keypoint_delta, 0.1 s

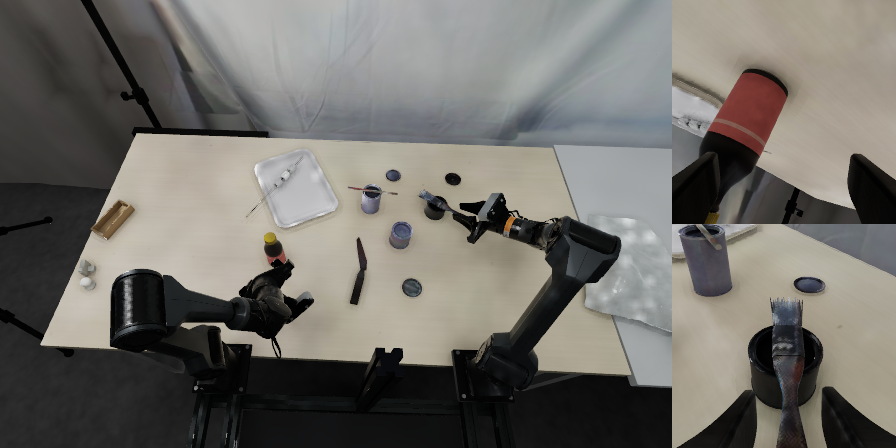R 355 867 561, -70 42 57, 60 -7 79, 35. L -177 846 361, -17 68 71, -76 37 -54, 75. Camera 931, 0 86 52, 100 0 0

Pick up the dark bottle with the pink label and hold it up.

R500500500497500496502500503 L520512514479469519492501497
